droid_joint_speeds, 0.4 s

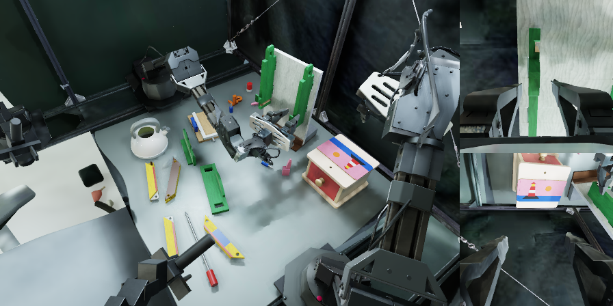R joints -55 -40 11 1 89 27, 175 -333 366, 39 29 -87, -21 95 22, 61. L joints 1 56 -38 84 100 70, 219 -57 171, 98 20 -4, -20 98 -3, 34. Camera -311 -529 794, 35 55 -76, 84 -55 -1

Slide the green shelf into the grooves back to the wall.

[-0.02, -0.01, 0.01, 0.01, -0.01, -0.01, 0.00, 0.02, 0.00, 0.00, 0.00, 0.01, 0.01, 0.45]
